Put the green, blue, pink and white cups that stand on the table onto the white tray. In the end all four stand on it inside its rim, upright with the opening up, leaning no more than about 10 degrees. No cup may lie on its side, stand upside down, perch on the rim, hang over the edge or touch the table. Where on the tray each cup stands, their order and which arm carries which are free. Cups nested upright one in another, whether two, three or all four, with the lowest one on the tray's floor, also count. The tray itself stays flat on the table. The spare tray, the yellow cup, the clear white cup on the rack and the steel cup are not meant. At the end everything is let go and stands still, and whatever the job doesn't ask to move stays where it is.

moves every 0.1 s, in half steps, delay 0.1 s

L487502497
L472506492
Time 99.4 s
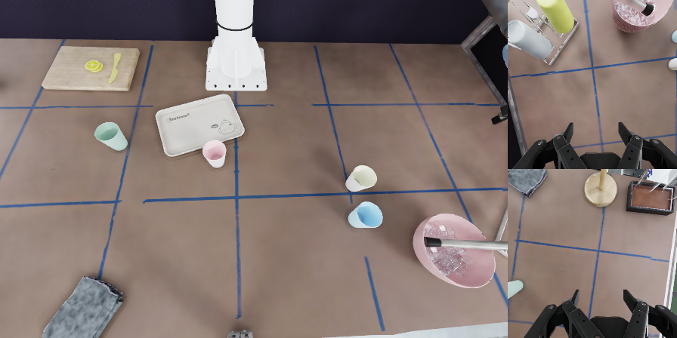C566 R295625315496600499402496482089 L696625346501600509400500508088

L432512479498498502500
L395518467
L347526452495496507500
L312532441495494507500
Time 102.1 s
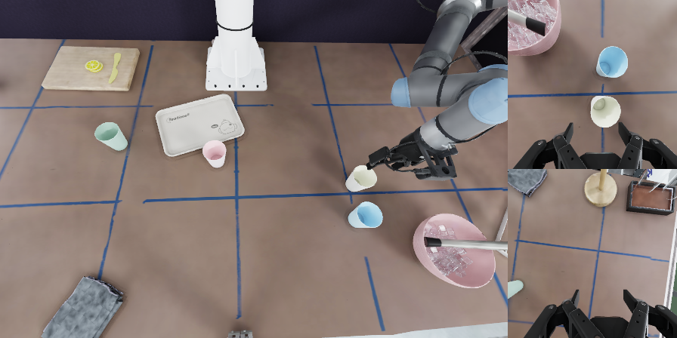C566 R295625315496600499402496482089 L605649318486599499401486496088

R522506510 L507562474500500500460
R558514525500502498500 L504586473500500500460
R587520537501502496500 L501602475
R630530556501506494500 L499582484500500500460
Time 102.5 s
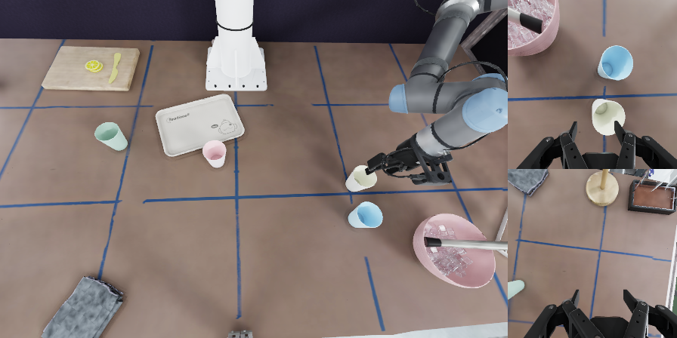C566 R299626316497600499402496482089 L606657315486599499401486496061

R662536570502506489500 L498558492500500500460
R687540581501510487500 L499532496500500500460
R702544586501510485500 L500512498500500500460
R709544591503512485500 L500500500500500500462
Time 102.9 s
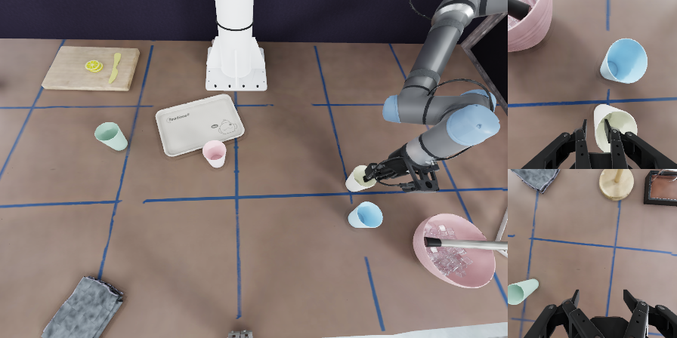C566 R318631325501600499401500485089 L605663314486599499401486496025

R713546592503512483500 L500494500500500500476
R714548594503512483500 L500474500500500500489
R714550594503512483500 L500454500500500502492
R703554590501510485500 L489412504500500502495
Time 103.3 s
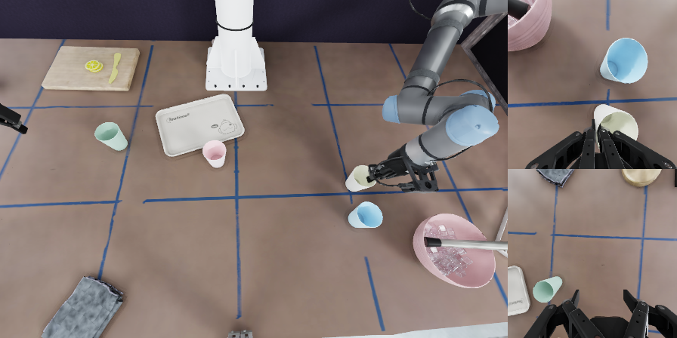C566 R341636334506600500401506490089 L605663314486599499401486496006

R694558586501510487500 L477376507500500500495
R665562574502508489500 L434358518500500500495
R640564563502506491500 L396348528
R599560545501504494500 L351366541
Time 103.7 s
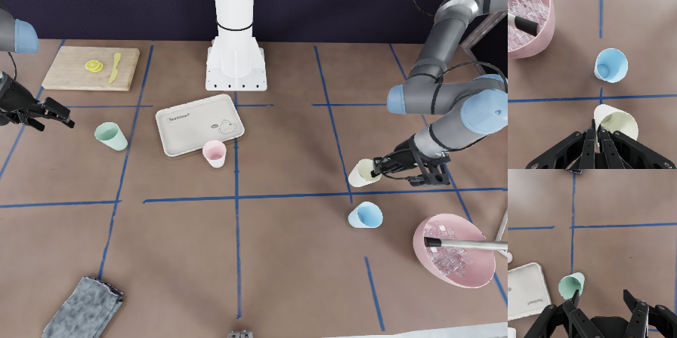C566 R364643344511599501401511494089 L602651315486599500401486496006

R570554530501504494500 L316386549
R541540518 L291418558
R522526510 L276444561
R511514504 L268466565
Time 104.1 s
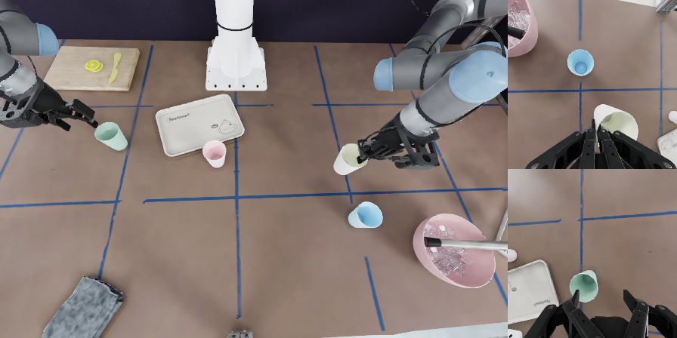C566 R374650349514599501401514496089 L578636321486599500401486496006

R506506501 L263480566
R504502499 L261488567
L261492567
L259494567
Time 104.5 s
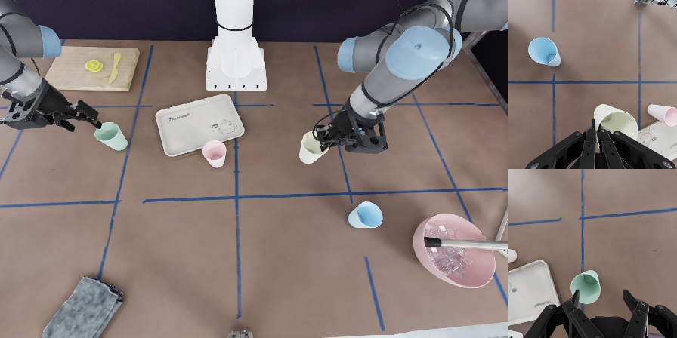C566 R375651349515599501401515496089 L553634328486599500401486496006

L259496567
L259496567
L261498567
L261498567
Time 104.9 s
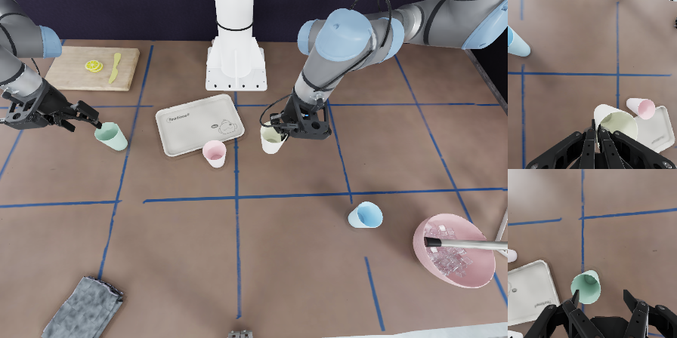C566 R375651349515599501401515496089 L524633336486599499401486496006

L260498565
L260502565
L260506565
L262522564
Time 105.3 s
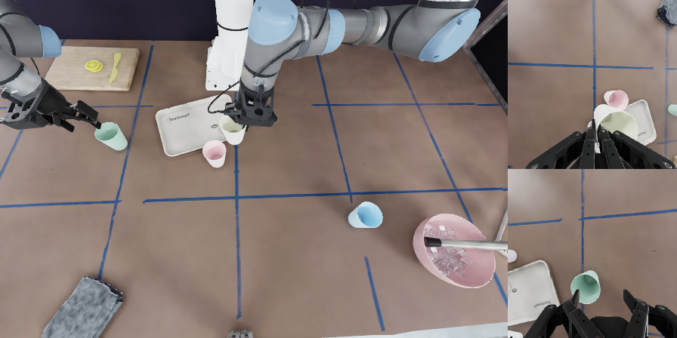C566 R375650349515599501401515496089 L496634343486599499401486496006

L264534566
L282562560
L299584556
L344602543
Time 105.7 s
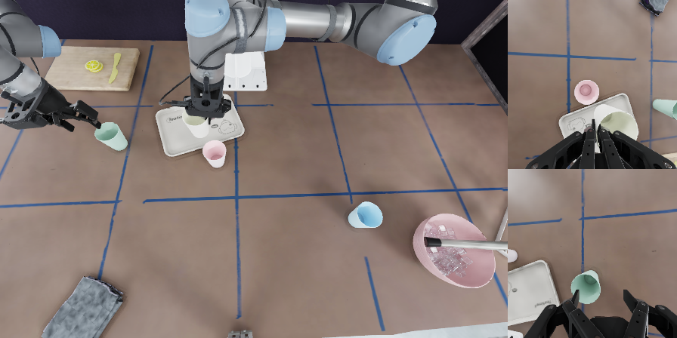C566 R375650349515599501401515496089 L465639351486599500401486496006

L382612533
L425600522
L454584514
L475556507
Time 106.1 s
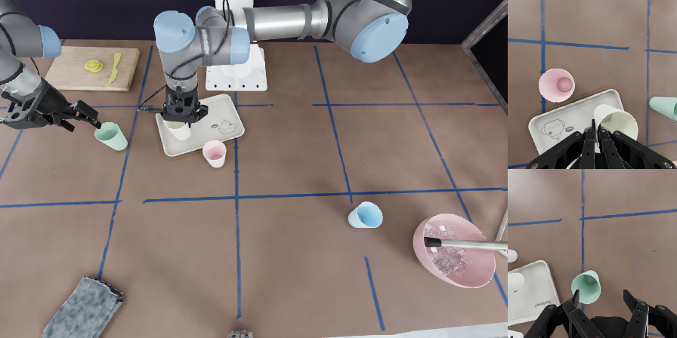C566 R375650349515599501401515496089 L452650355486599500401486496006

L487534505
L494518501
L496508501
hold
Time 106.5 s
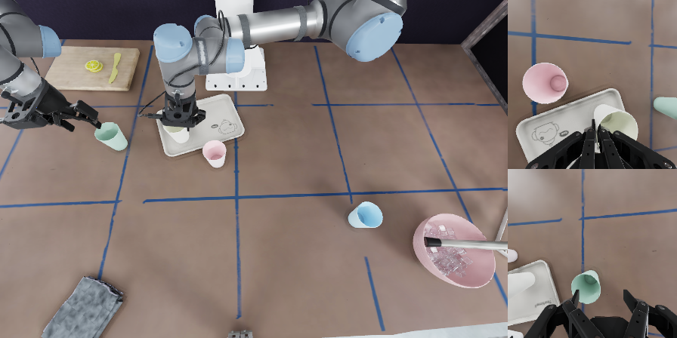C566 R375650349515599501401515496089 L450656356486599500401486496006

hold
hold
L502496500
L502496500
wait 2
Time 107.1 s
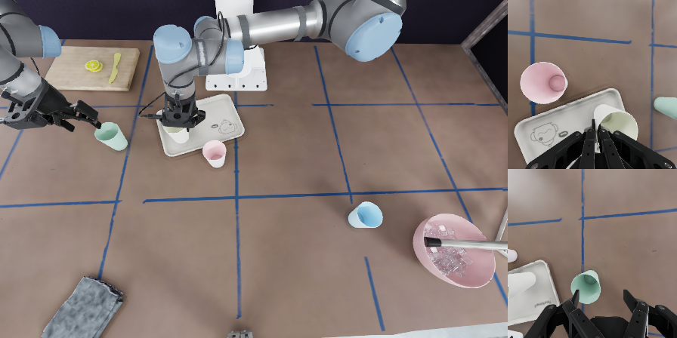C566 R375651349515599501401515496089 L449656356486599500401486496006

hold
hold
hold
L504504497
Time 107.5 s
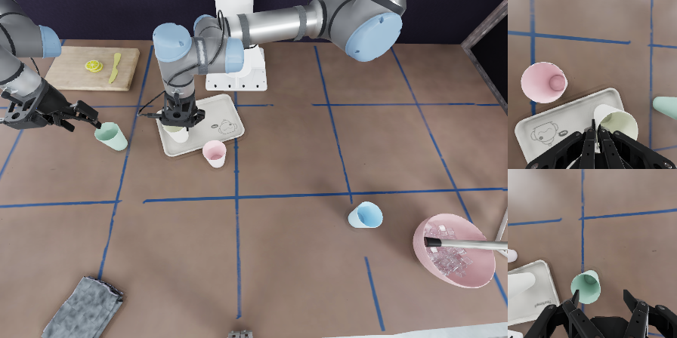C566 R375651349515599501401515496089 L450656356486599500401486496006

L502502498
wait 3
L501516504
L499528506
L499534506
L500538508
L498530509
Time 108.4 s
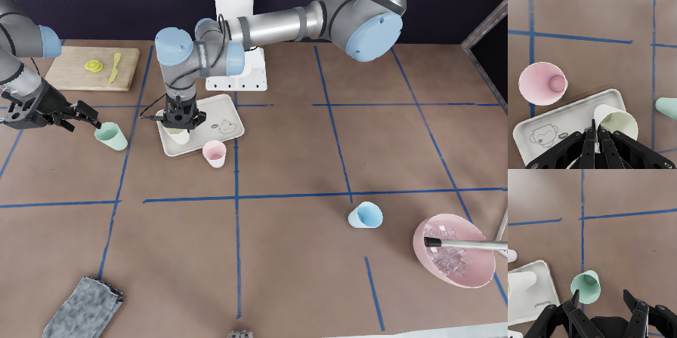C566 R375651349515599501401515496089 L450658355486599499401486496006

L500522508
L499514506
L499508506
L499504506
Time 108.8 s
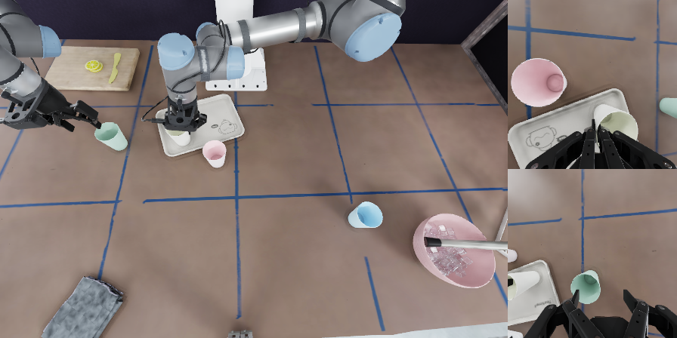C566 R375651349515599501401515496089 L450661356486599499401486496006

L499504504
L499502504
hold
hold
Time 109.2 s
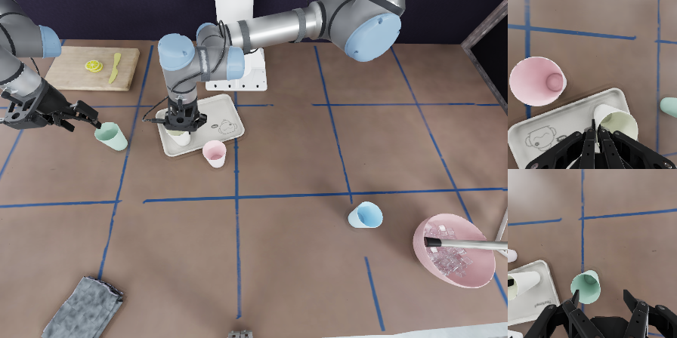C566 R375651349515599501401515496089 L450662356486599499401486496006

hold
hold
hold
R504530507500500500460 L500498500500500500540
R505560515500500500460 L500496500500500500540
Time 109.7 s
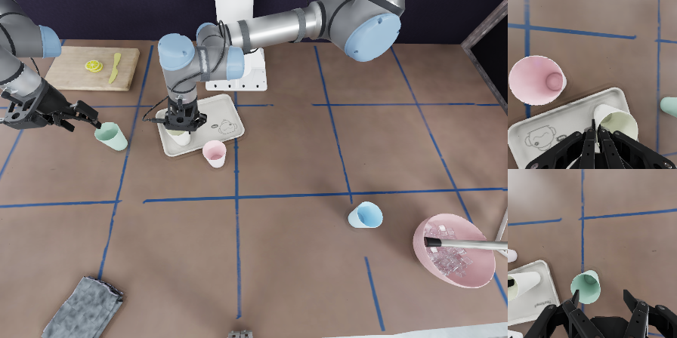C566 R375651349515599501401515496089 L450662357486599500401486496006

R510584516500500500460 L500476500500500500540
R511598514 L500456500500500500540
R510580510500498500460 L511426494500500500540
R509558506500498500460 L524404487500500500540
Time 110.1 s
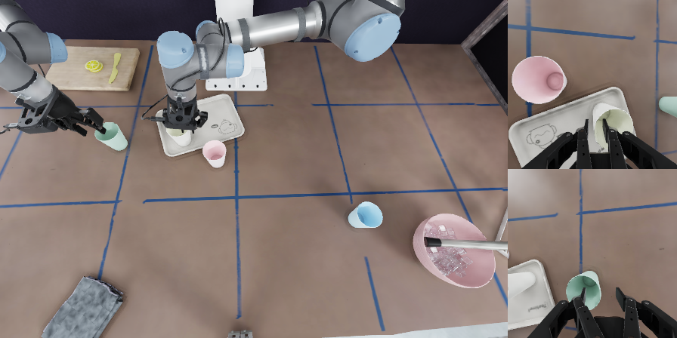C566 R376660350514599501401515496050 L450659357486599500401486496045

R505532505500500500460 L568406463500500500540
R503512504500500500460 L607414447500500500540
R502502502500500500460 L652436425500500500533
R502496502500500500471 L684454410500500500520
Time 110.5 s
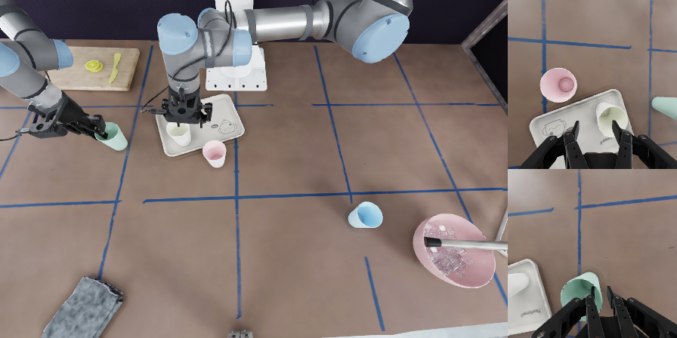C566 R376664351514599501401514496015 L458648353486599500401486496082

R502478502500500500485 L704470402498500500506
R502458502500500500491 L716482398
R523430512500500500494 L721490394
R544406524500500500494 L725492394
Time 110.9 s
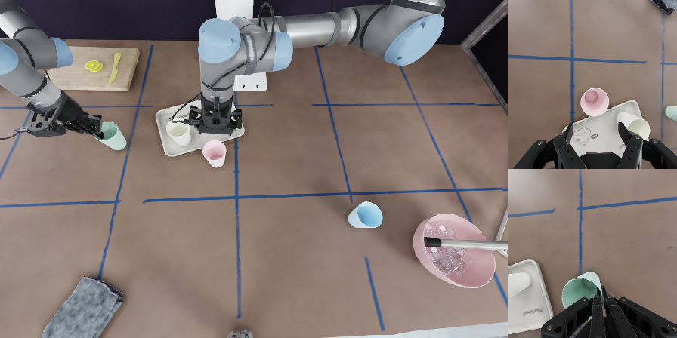C566 R377661351514599500401514496006 L483645341486599499401486496088

R589402547500500500494 L725494392
R630404567 L725494392
R665424584 L725496392
R690440595 L725496394
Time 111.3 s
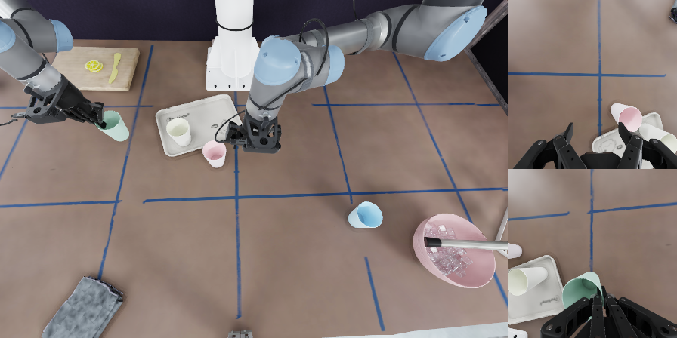C566 R388649356514599500401514496006 L509645328486599499401486496088

R703458602 L725496394
R710472607 L725496394
R713484609 L727496393
R715492610 L729498393
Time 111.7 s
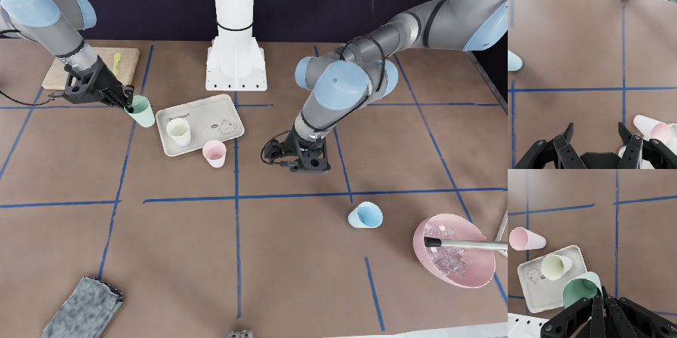C566 R412645368514599500401514496006 L536645316486599499401486496088

R715502610 L729498393
R716510612 L729496393
R706522606 L727498393
R697532602 L727498393
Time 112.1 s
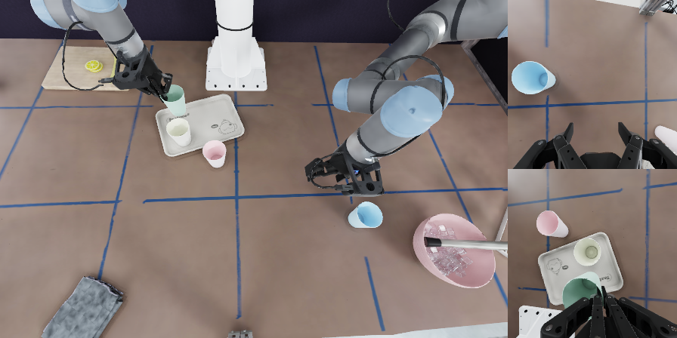C566 R435645379514599500401514496006 L560645304486599499401486496088

R663548586 L719504397
R636560572 L712510400
R595560552 L684522412
R563558536 L660532426
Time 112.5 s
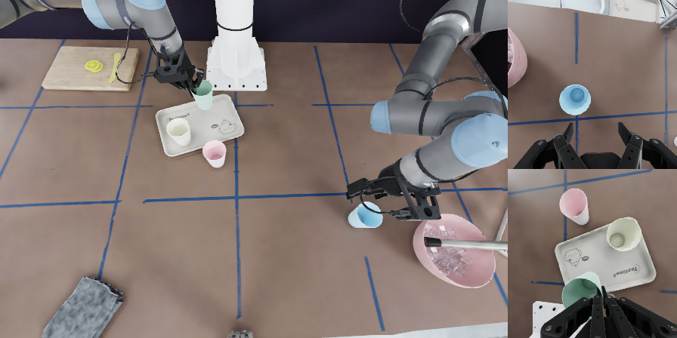C566 R457651390514599500401514496006 L589646291486599499401486496088

R537542521 L617538445
R521528512 L580540461
R512516508 L548530476
R507508505 L525520484
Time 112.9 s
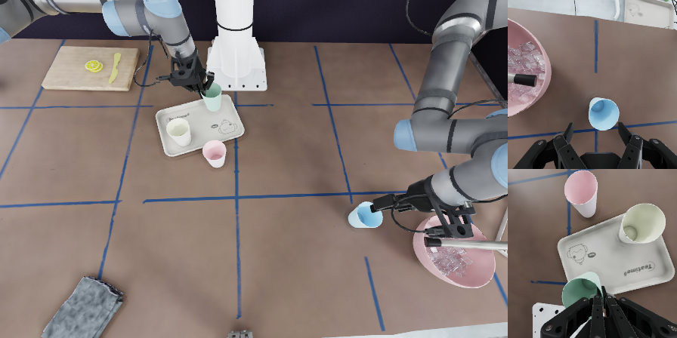C566 R461656393514599500401514496006 L602651285486599499401486496088

R505504503 L512510491
R503502504 L505502493
L503498495
L501498496
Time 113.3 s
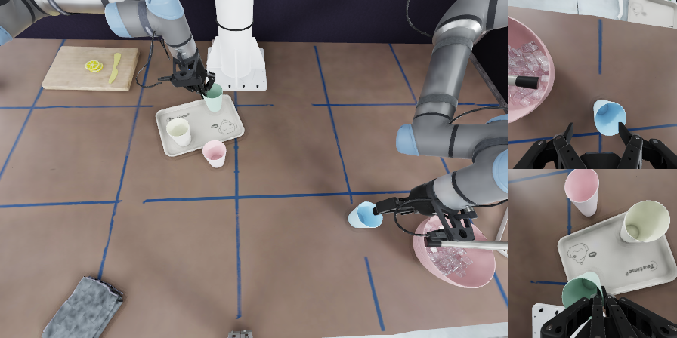C566 R461656393514599500401514496006 L604652284486599499401486496088

L501496496
L499498496
hold
hold
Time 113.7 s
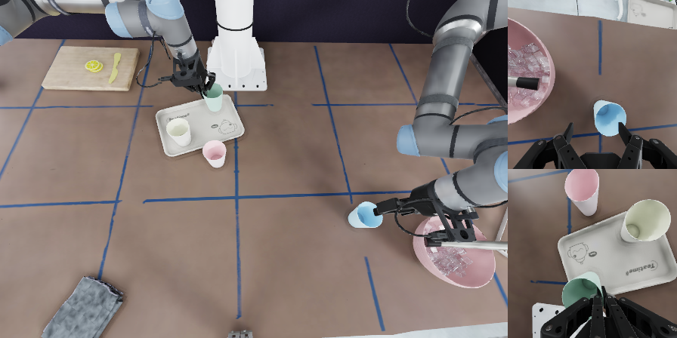C566 R462657393514599501401514496006 L604652283486599499401486496088

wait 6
R500514500
R502528500
R502534502
R502538502
R503532504
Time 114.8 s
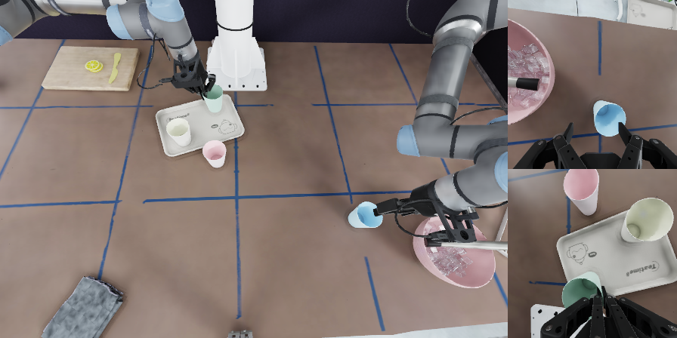C566 R462658393514599500401514496006 L604652283486599499401486496088

R500524502
R500516502
R500510502
R500506502
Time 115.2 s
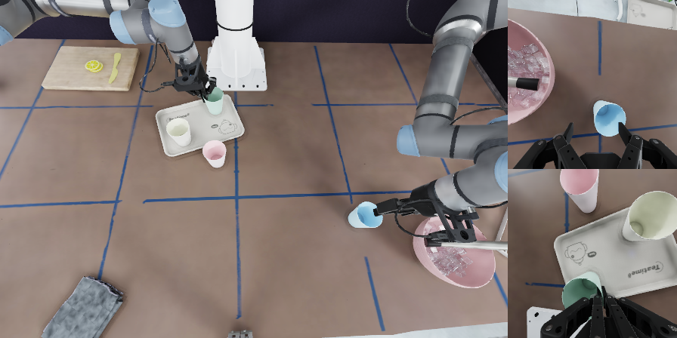C566 R462661393514599500401514496006 L604652283486599499401486496088

R500504502
hold
hold
hold
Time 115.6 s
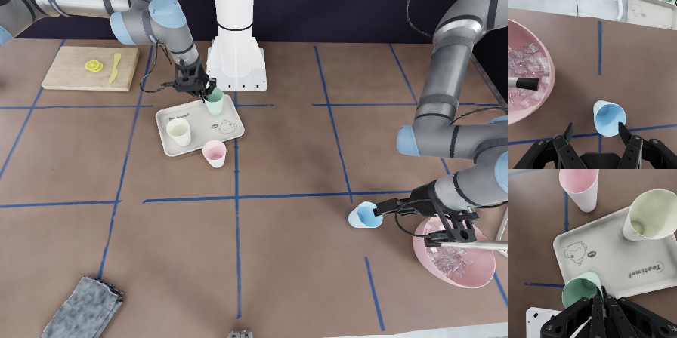C566 R462662393514599500401514496006 L604652283486599499401486496088

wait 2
R500498500500500500540
R500496500500500500540
R500478500500500500540
R500460500500500500540
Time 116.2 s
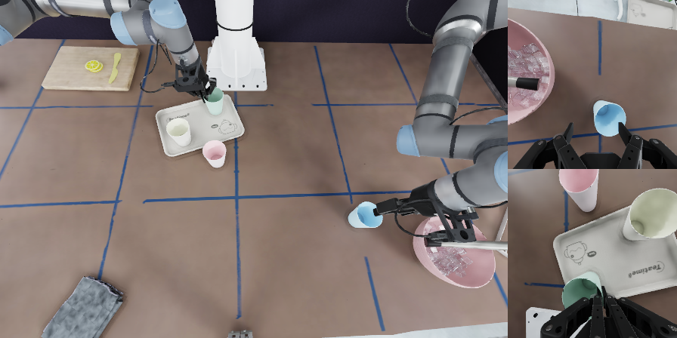C566 R462662393514599501401514496015 L604652283486599499401486496088

R502430489500500500540
R502408479500500500540
R506406440500500500540
R506412403500500500540
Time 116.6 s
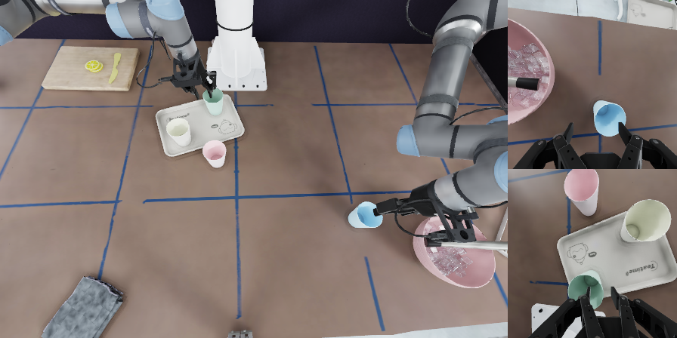C566 R462655392514599500401514496049 L604652283486599499401486496088

R508432355500500500536
R511450320500500500524
R512470293500500500510
R511484279
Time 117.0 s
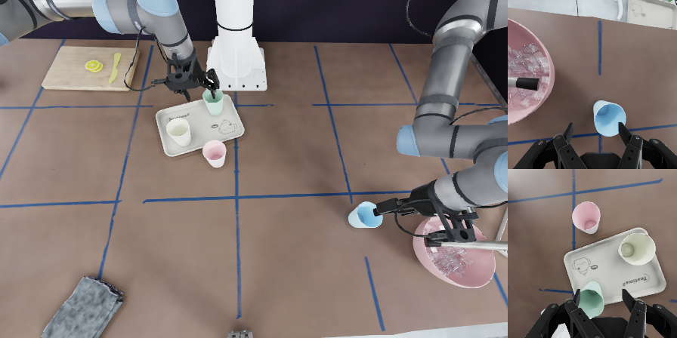C566 R463647378514599500401514496086 L604652283486599499401486496088

R512496283
R511506289
R509520318
R508530345
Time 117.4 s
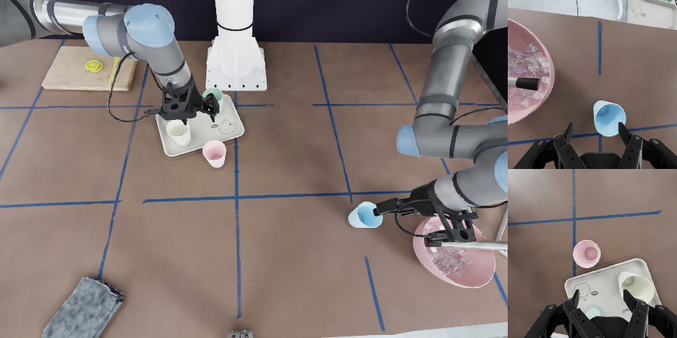C566 R464646352514599501401514496088 L604652283486599499401486496088

R505536389
R504538423
R503528454
R502518473
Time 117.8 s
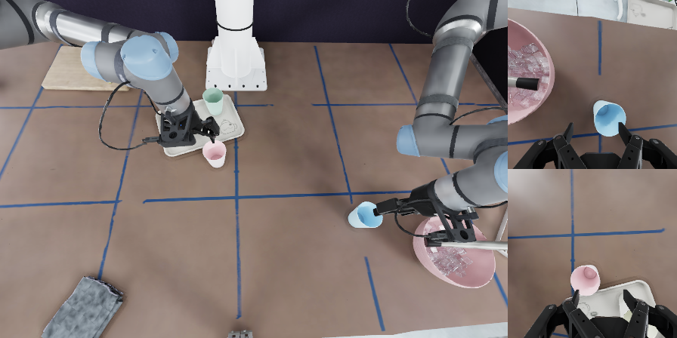C566 R464651337514599501401514496088 L604652283486599499401486496088

R503510485
R502504491
R503500495
R502498498
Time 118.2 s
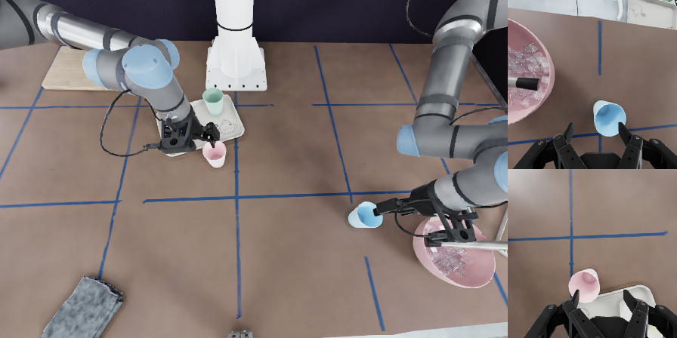C566 R464653335514599501401514496088 L604652283486599499401486496088

hold
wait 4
R504526501500500500460 L496524499500500500460
R509550502500500500460 L492550500500500500460
R511572504500500500460 L487572499502500500460
